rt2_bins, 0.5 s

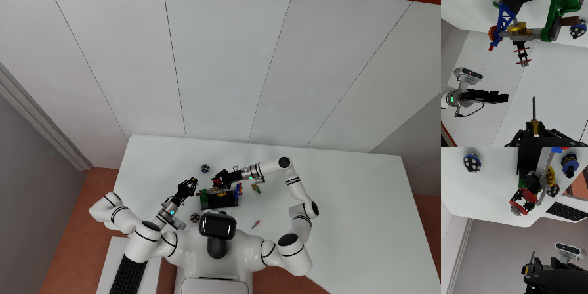R 310 38 308, -17 89 -43, -97 -23 -11, 24. L 305 134 322, 85 -52 5, 50 78 -36, 12. Camera -161 6 1423, 51 2 -86, 8 -100 3

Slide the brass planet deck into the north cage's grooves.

0 132 99 117 124 86 136 155 168 102 113 120 156 117 255
